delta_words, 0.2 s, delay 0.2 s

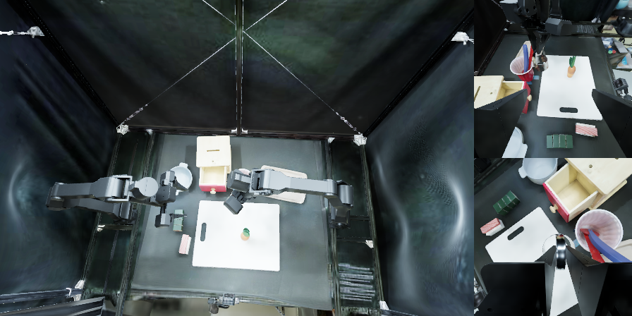R -3 1043 292, -39 91 14, 61 14 78, 10. L -191 955 234, 77 64 -1, -1 0 -100, 85. Camera 1250, -1 92 39, 100 1 0

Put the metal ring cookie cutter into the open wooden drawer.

R left 23 up 4 away 13 tipaway 1 ccw 4 tipleft 2 close 10 L right 0
